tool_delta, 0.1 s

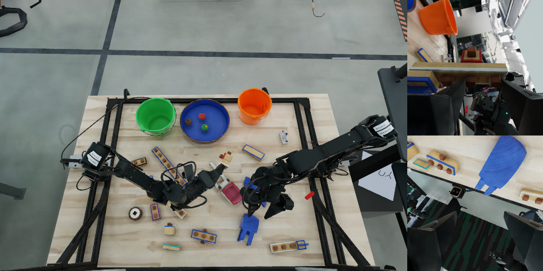R 174 862 106, -35 68 -65, 91 42 -6, 64. L 47 818 254, 80 -2 60, 11 -98 -17, 45. Camera 1021, -1 90 43, 100 2 0

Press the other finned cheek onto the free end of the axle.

R483553545473513508501 L500500500500500500484
